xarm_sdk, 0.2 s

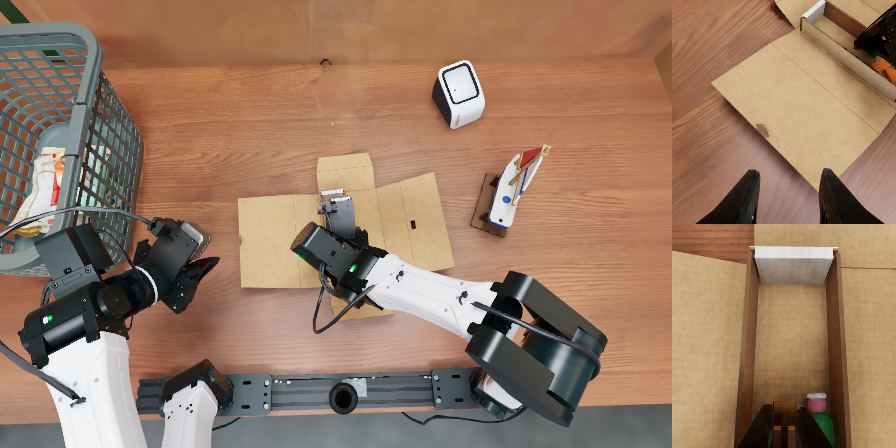R 296 22 44, 62 8 -78, 11 -99 -1, 11. L 216 236 190, 54 -45 -71, -64 -77 0, 27. Camera 60 30 793, 33 -1 -95, -3 -100 0
right.set_servo_cartesian([295.9, 21.9, 44.2, -179.2, -38.5, 5.7])
right.set_gripper_position(95)
left.set_servo_cartesian([216.0, 236.2, 190.3, -179.9, -44.9, -40.2])
left.set_gripper_position(239)

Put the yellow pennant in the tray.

right.set_servo_cartesian([295.8, 21.8, 44.2, -179.2, -38.5, 5.7])
right.set_gripper_position(182)
left.set_servo_cartesian([215.9, 236.1, 190.3, -179.9, -44.9, -40.2])
left.set_gripper_position(244)
